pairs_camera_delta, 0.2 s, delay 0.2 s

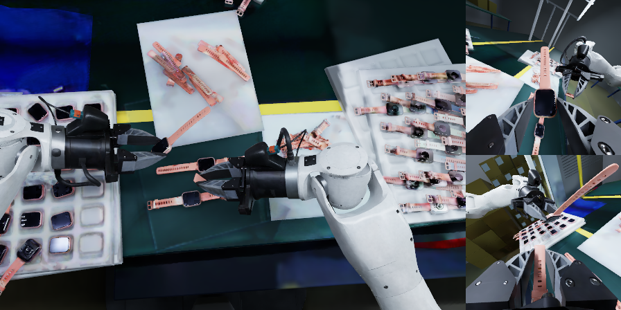R -50 51 673, -96 4 28, 16 -72 68, 17. L -144 -10 670, 90 1 44, 31 69 -65, 36. Camera 851, 6 -29 -95

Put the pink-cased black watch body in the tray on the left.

R: position x=+36 y=+11 z=+53 rotation rx=+6.7 ry=+6.7 rz=-4.2 grip=-17 | L: position x=+0 y=+0 z=+0 rotation rx=+0.1 ry=+0.0 rz=-0.1 grip=-36
